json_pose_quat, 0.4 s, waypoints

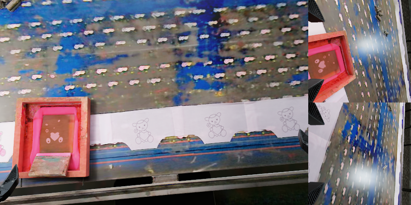R 274 -408 196, 74 32 -59, 34 -94 -8, 102. L 263 450 197, 74 -28 -61, -36 -93 -2, 103. Camera 218 37 994, 19 -2 -98, -11 -99 0
{"right": {"position": [0.274, -0.408, 0.196], "rotation": [0.113, -0.881, -0.136, -0.439], "gripper": 0.102}, "left": {"position": [0.263, 0.450, 0.197], "rotation": [0.073, 0.881, -0.170, 0.435], "gripper": 0.103}}

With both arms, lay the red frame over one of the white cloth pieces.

{"right": {"position": [0.315, -0.252, 0.178], "rotation": [0.179, -0.885, -0.053, -0.427], "gripper": 0.080}, "left": {"position": [0.262, 0.457, 0.166], "rotation": [0.060, 0.895, -0.138, 0.420], "gripper": 0.087}}
